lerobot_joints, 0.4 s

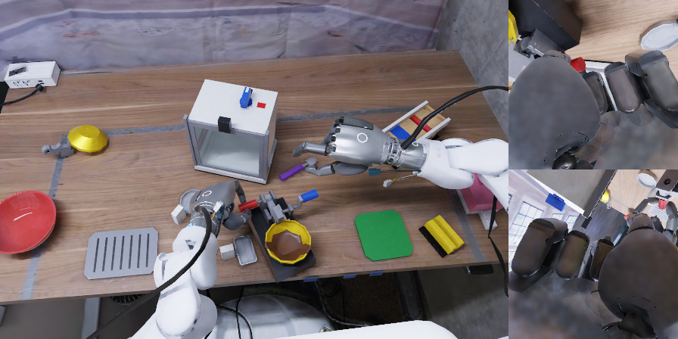R joints -43 -56 -18 -86 -66 59 -40, 470 -116 212, 28 70 -65, -35 -56 -75, 35, tips -33 -135 249, -32 -182 250, -9 -135 152, 11 -139 143, 32 -146 135. L joints 60 31 46 -136 63 57 -35, 435 11 100, 15 -48 -87, 95 31 -1, 14, tips -19 155 237, -19 177 238, 0 141 147, 18 145 139, 35 150 128. Camera 36 32 885, 53 -5 -84, -10 -100 0
{"right_j1.pos": -42.8, "right_j2.pos": -55.7, "right_j3.pos": -17.6, "right_j4.pos": -86.0, "right_j5.pos": -65.6, "right_j6.pos": 59.2, "right_j7.pos": -40.2, "right_grip.pos": 37, "right_thumb_x.pos": -32.9, "right_thumb_y.pos": -135.2, "right_thumb_z.pos": 248.6, "right_index_x.pos": -31.7, "right_index_y.pos": -181.8, "right_index_z.pos": 250.4, "right_middle_x.pos": -8.5, "right_middle_y.pos": -135.3, "right_middle_z.pos": 151.6, "right_ring_x.pos": 11.0, "right_ring_y.pos": -138.6, "right_ring_z.pos": 142.8, "right_little_x.pos": 32.3, "right_little_y.pos": -145.7, "right_little_z.pos": 135.0, "left_j1.pos": 59.8, "left_j2.pos": 31.1, "left_j3.pos": 46.4, "left_j4.pos": -136.4, "left_j5.pos": 63.2, "left_j6.pos": 57.1, "left_j7.pos": -34.9, "left_grip.pos": 14, "left_thumb_x.pos": -19.1, "left_thumb_y.pos": 155.2, "left_thumb_z.pos": 236.6, "left_index_x.pos": -19.0, "left_index_y.pos": 176.6, "left_index_z.pos": 237.5, "left_middle_x.pos": 0.2, "left_middle_y.pos": 141.4, "left_middle_z.pos": 146.7, "left_ring_x.pos": 17.7, "left_ring_y.pos": 144.8, "left_ring_z.pos": 138.9, "left_little_x.pos": 35.5, "left_little_y.pos": 150.3, "left_little_z.pos": 128.5}

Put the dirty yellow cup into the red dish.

{"right_j1.pos": -46.7, "right_j2.pos": -63.6, "right_j3.pos": -12.8, "right_j4.pos": -105.3, "right_j5.pos": -76.3, "right_j6.pos": 55.1, "right_j7.pos": -38.2, "right_grip.pos": 38, "right_thumb_x.pos": -32.9, "right_thumb_y.pos": -135.2, "right_thumb_z.pos": 248.6, "right_index_x.pos": -31.7, "right_index_y.pos": -181.8, "right_index_z.pos": 250.4, "right_middle_x.pos": -8.5, "right_middle_y.pos": -135.3, "right_middle_z.pos": 151.6, "right_ring_x.pos": 11.0, "right_ring_y.pos": -138.6, "right_ring_z.pos": 142.8, "right_little_x.pos": 32.3, "right_little_y.pos": -145.7, "right_little_z.pos": 135.0, "left_j1.pos": 59.8, "left_j2.pos": 31.1, "left_j3.pos": 46.4, "left_j4.pos": -136.4, "left_j5.pos": 63.2, "left_j6.pos": 57.1, "left_j7.pos": -34.9, "left_grip.pos": 0, "left_thumb_x.pos": -19.1, "left_thumb_y.pos": 155.1, "left_thumb_z.pos": 236.7, "left_index_x.pos": -18.9, "left_index_y.pos": 176.4, "left_index_z.pos": 237.4, "left_middle_x.pos": 0.2, "left_middle_y.pos": 141.4, "left_middle_z.pos": 146.7, "left_ring_x.pos": 17.7, "left_ring_y.pos": 144.9, "left_ring_z.pos": 138.9, "left_little_x.pos": 35.5, "left_little_y.pos": 150.3, "left_little_z.pos": 128.5}
